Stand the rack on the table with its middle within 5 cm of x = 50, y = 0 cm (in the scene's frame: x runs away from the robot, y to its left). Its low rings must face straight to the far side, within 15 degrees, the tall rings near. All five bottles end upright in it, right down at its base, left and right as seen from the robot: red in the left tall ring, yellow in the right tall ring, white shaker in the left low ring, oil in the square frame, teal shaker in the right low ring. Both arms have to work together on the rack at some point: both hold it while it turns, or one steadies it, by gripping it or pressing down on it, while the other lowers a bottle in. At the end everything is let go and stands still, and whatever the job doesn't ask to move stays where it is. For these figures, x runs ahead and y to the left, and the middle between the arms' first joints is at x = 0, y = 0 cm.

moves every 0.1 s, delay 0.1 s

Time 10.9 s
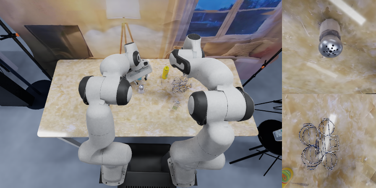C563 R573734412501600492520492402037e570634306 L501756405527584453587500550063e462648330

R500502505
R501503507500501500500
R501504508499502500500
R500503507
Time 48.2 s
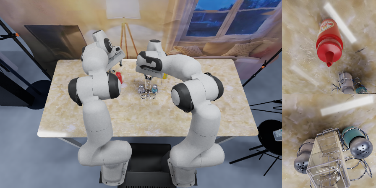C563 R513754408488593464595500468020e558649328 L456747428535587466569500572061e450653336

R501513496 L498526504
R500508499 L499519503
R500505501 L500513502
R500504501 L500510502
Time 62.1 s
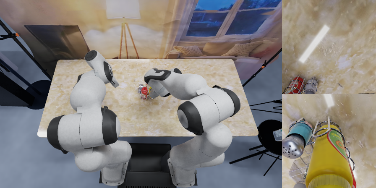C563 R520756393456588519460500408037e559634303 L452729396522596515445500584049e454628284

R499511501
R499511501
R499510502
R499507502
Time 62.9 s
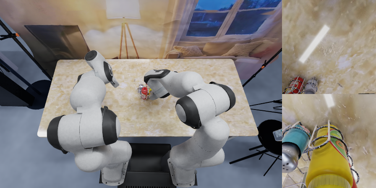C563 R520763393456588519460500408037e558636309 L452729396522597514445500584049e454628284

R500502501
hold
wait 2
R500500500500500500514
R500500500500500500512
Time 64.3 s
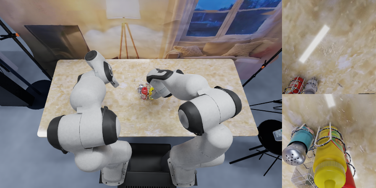C563 R524755392456587520460500408049e559632300 L452729396522597514445500584049e454628284

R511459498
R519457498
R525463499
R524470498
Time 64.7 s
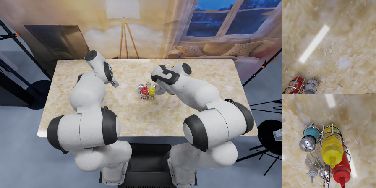C563 R529738391455587520460501408049e561629286 L452729396522597515445500584049e454628284

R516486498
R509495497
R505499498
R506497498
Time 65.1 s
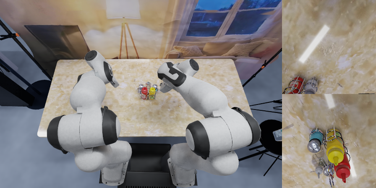C563 R535732391455587519460500408049e562628280 L452729396522597515445500584049e454628284

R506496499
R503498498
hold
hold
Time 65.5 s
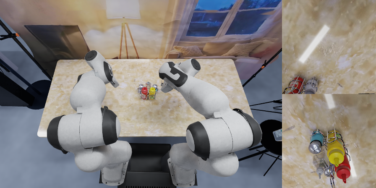C563 R537731391456587520460500408049e563628279 L452729396522597515445500584049e454628284

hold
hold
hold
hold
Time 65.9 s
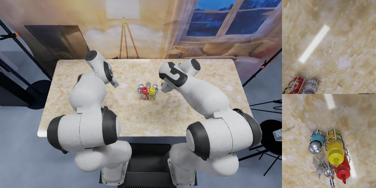C563 R537731391456588519460500408049e563628279 L452729396522597515445500584049e454628284

hold
hold
hold
hold
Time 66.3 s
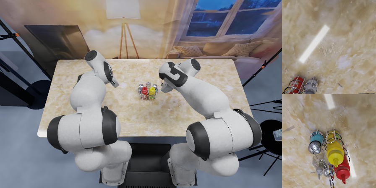C563 R537731390456588519460500408049e563628279 L452729396522597515445500584049e454628284

hold
hold
hold
hold
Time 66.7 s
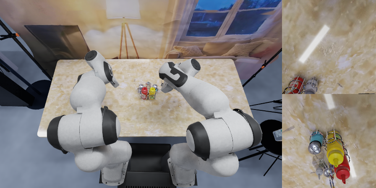C563 R537731390456588519460500408049e563628279 L452729396522597515445500584049e454628284

done
